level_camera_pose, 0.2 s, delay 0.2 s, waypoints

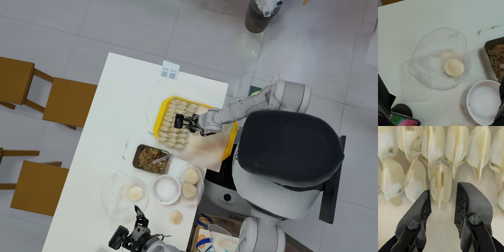R 4 1323 222, -50 86 8, 14 0 99, 26. L -233 1014 -207, -71 56 43, 51 -1 86, 120. Camera 1365, 1 99 16, 100 -1 0
R501831305450586508514500599026 L442753198429556543551499586120

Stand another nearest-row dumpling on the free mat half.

R499835305450586507514500599016
